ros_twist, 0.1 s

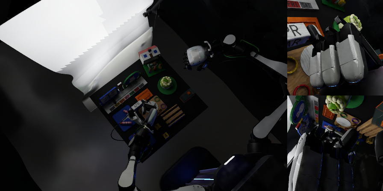R 407 -290 161, -43 44 -79, -71 -70 0, 24, tips 40 96 67, 43 46 72, 23 74 5, 38 72 -9, 49 71 -26. L 483 53 67, 73 -1 -69, -5 -100 -4, 62, tips 31 -116 77, 32 -28 80, 17 -76 7, 31 -76 -4, 42 -79 -24. Camera 215 248 1392, 21 -19 -96, -68 -74 0

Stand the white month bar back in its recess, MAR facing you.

right_twist: {linear: {x: 0.000, y: 0.000, z: 0.000}, angular: {x: 0.00, y: 0.00, z: 0.00}}
right_gripper: {position: 0.028}
right_thumb: {thumb_x: 0.000, thumb_y: 0.000, thumb_z: 0.000}
right_index: {index_x: 0.000, index_y: 0.000, index_z: 0.000}
right_middle: {middle_x: 0.000, middle_y: 0.000, middle_z: 0.000}
right_ring: {ring_x: 0.000, ring_y: 0.000, ring_z: 0.000}
right_little: {little_x: 0.000, little_y: 0.000, little_z: 0.000}
left_twist: {linear: {x: 0.047, y: -0.107, z: -0.021}, angular: {x: -0.01, y: 0.02, z: -0.03}}
left_gripper: {position: 0.049}
left_thumb: {thumb_x: 0.000, thumb_y: 0.000, thumb_z: 0.000}
left_index: {index_x: 0.000, index_y: 0.000, index_z: 0.000}
left_middle: {middle_x: 0.000, middle_y: 0.000, middle_z: 0.000}
left_ring: {ring_x: 0.000, ring_y: 0.000, ring_z: 0.000}
left_little: {little_x: 0.000, little_y: 0.000, little_z: 0.000}
